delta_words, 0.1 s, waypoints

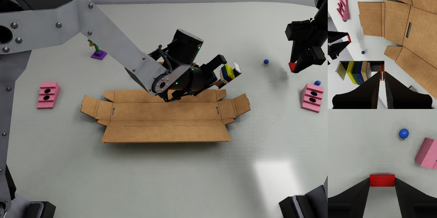R 407 429 515, -5 100 1, -13 0 -99, 41. L 136 408 422, 69 55 48, -62 79 0, 7. Camera 471, 0 78 62, 100 0 0

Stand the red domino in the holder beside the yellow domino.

R left 61 up 52 near 21 tipaway 2 ccw 2 tipleft 9 close 10 L near 1 tipaway 0 close 7
